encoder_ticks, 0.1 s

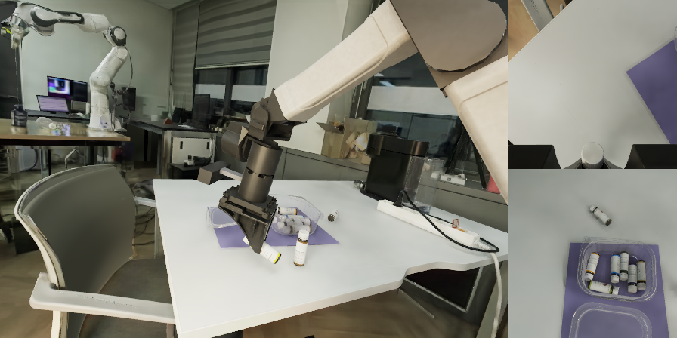R joints 33 125 89 -45 -3 -25, 346 213 64, 11 14 -98, 85 -53 2, 20. Camera -80 371 307, 94 -28 -20, -26 -96 12
2423,3466,3064,1537,2011,1763,20

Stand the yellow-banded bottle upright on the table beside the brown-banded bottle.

2405,3333,2896,1776,1945,1783,14
